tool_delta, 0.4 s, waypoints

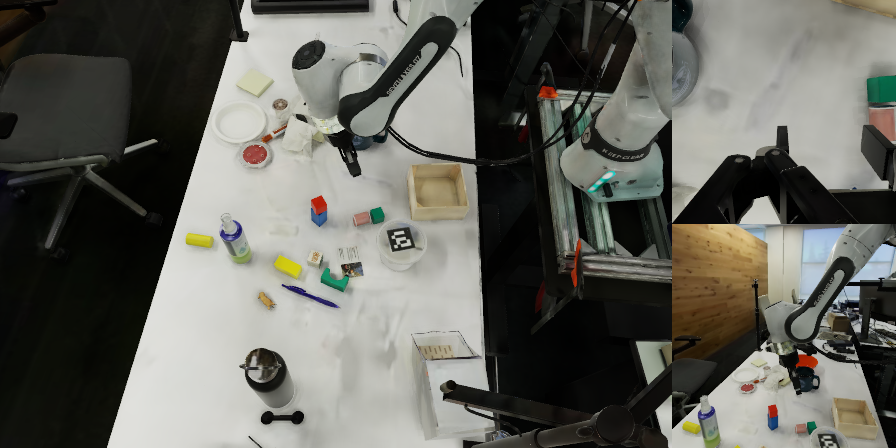R 48 938 671, 27 96 0, 26 -8 -96, 57. Camera 1056, 1 88 47, 100 -1 0

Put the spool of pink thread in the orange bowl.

R467584548505510489501
